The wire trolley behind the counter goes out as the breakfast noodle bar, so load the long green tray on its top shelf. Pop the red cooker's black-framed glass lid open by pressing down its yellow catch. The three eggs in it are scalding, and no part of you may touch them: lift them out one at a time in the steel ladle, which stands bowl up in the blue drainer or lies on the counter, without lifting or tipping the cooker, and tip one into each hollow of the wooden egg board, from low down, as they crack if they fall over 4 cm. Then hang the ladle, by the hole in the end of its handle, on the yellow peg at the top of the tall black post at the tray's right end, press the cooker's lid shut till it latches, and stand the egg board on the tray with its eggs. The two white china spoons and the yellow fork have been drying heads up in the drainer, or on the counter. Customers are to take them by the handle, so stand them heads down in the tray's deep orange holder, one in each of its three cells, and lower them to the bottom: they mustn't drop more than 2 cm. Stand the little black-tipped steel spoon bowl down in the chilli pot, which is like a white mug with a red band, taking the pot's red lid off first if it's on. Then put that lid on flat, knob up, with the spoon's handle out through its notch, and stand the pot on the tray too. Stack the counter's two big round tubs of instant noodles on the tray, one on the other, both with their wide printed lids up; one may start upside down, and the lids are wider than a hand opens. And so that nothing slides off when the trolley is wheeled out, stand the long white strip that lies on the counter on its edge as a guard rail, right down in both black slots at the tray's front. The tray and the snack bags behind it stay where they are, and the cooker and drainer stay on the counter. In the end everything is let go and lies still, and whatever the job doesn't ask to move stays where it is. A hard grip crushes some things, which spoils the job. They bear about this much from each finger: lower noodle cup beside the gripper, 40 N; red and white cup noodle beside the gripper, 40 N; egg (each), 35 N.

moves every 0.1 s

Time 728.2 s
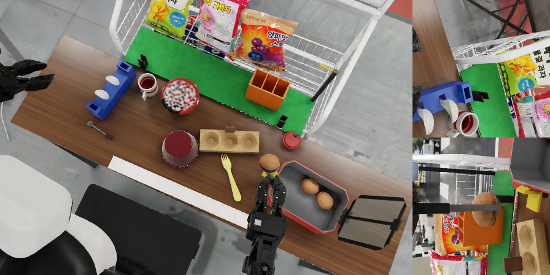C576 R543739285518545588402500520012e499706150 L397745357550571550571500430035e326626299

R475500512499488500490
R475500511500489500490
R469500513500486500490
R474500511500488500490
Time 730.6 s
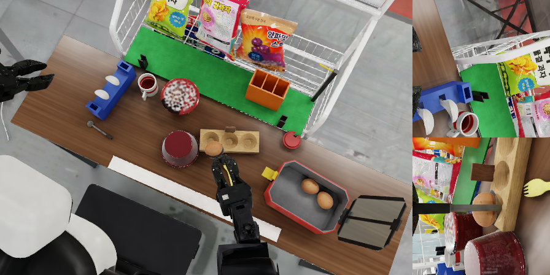C576 R512760300476551582404500471012e524701164 L397745357550571550571500430035e326626299

hold
hold
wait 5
R497502509493500499490
R495504518485500497490
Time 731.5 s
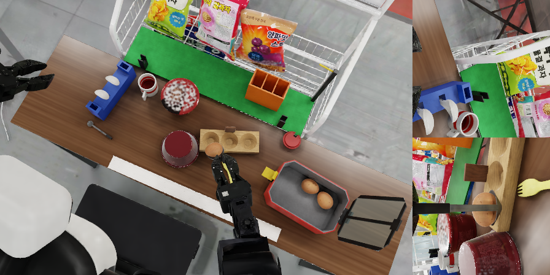C576 R512762302477557578404499473012e529697170 L397745357550571550571500430035e326626299

R492499524484499495490
R493499523484499494490
R498501516486499495490
R505502510490500495490
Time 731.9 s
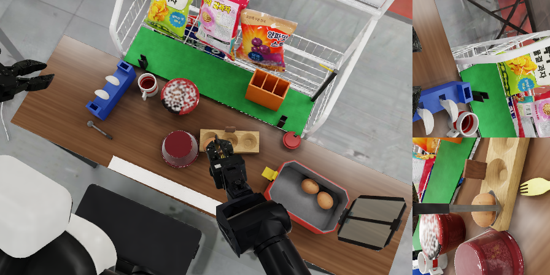C576 R510760311480573566404499472012e546671199 L397745357550571550571500430035e326626299

R498506511488500496490
R493506513486500496490
R495500519488499495490
R497501511492500498490
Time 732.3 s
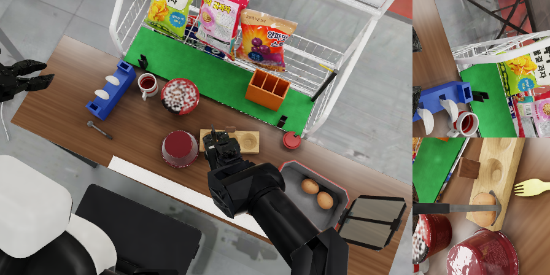C576 R508761316484584552404499472012e545652223 L397745357550571550571500430035e326626299

R499501509493500498490
R499503507492500498490
R498500510493500497490
R499501505495500498490
